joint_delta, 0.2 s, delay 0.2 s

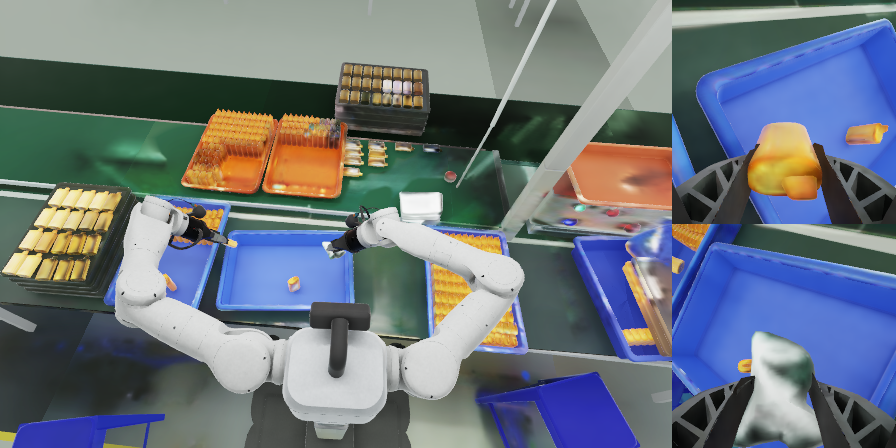R joints 10 -45 -14 -106 145 40 -24, 418 28 205, 12 61 -78, 47 -73 -49, 41. L joints 152 22 -127 -60 -75 41 -71, 445 410 174, 18 -58 -80, -40 -78 47, 40. Camera -189 10 1273, 55 1 -83, 5 -100 2

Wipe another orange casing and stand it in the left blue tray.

R500500501500500501500459 L377503609522779370423460
